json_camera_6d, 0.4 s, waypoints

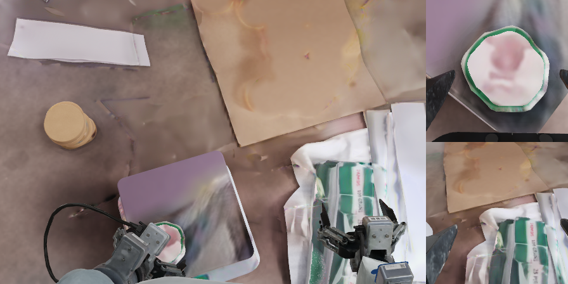R 246 107 971, -5 -62 78, 100 -7 1, 101. L -95 197 1039, 27 -11 96, 82 54 -17, 101. Camera 1192, 0 -30 -96
{"right": {"position": [0.246, 0.107, 0.971], "rotation": [-0.048, -0.779, -0.626, 0.998, -0.068, 0.008], "gripper": 0.101}, "left": {"position": [-0.095, 0.197, 1.039], "rotation": [0.502, -0.833, -0.235, 0.821, 0.544, -0.174], "gripper": 0.101}}

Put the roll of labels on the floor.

{"right": {"position": [0.246, 0.107, 0.971], "rotation": [-0.048, -0.779, -0.626, 0.998, -0.068, 0.008], "gripper": 0.101}, "left": {"position": [-0.094, 0.197, 1.048], "rotation": [0.504, -0.832, -0.233, 0.820, 0.545, -0.174], "gripper": 0.098}}
